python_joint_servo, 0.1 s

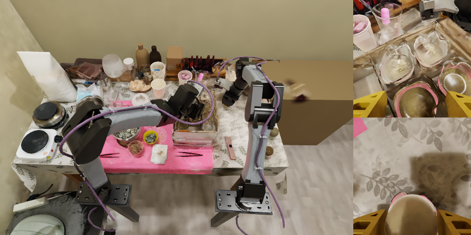R joints -1 136 111 -59 -13 -63, 480 -246 30, 10 22 -97, 89 -46 -1, 42. L joints -50 100 67 -5 -17 -12, 352 -71 164, 71 -39 -58, -49 -87 -1, 53. Camera -171 -28 840, 55 3 -84, 5 -100 0
right.servo_j([-0.020, 2.367, 1.932, -1.037, -0.227, -1.100])
right.gripper.move(0.042)
left.servo_j([-0.866, 1.745, 1.177, -0.090, -0.290, -0.201])
left.gripper.move(0.053)

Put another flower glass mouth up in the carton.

right.gripper.move(0.000)
left.servo_j([-0.869, 1.746, 1.183, -0.097, -0.283, -0.203])
left.gripper.move(0.052)
